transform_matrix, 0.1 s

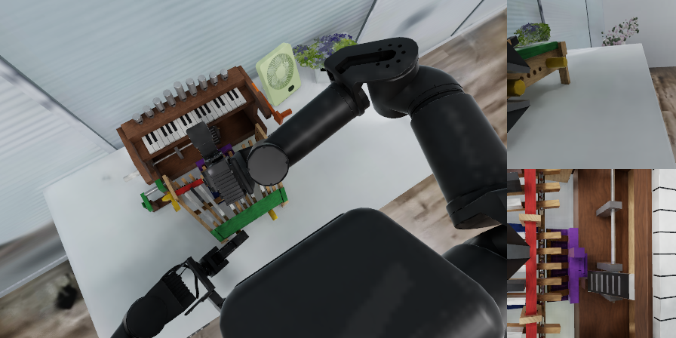R 409 -5 126, 42 0 -91, 0 -100 0, 0. L 226 33 59, 18 -92 -36, 2 37 -93, 28. Camera 163 28 848, 26 -16 -95, -52 -85 0
right matrix: 0.908 -0.004 0.419 0.409 -0.002 -1.000 -0.004 -0.005 0.419 0.003 -0.908 0.126; gripper: 0.000
left matrix: -0.983 0.018 0.181 0.226 -0.162 0.367 -0.916 0.033 -0.083 -0.930 -0.358 0.059; gripper: 0.028

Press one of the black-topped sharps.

right matrix: 0.908 -0.005 0.418 0.408 -0.003 -1.000 -0.004 -0.005 0.418 0.002 -0.908 0.114
left matrix: -0.983 0.017 0.181 0.226 -0.162 0.368 -0.916 0.033 -0.082 -0.930 -0.359 0.059
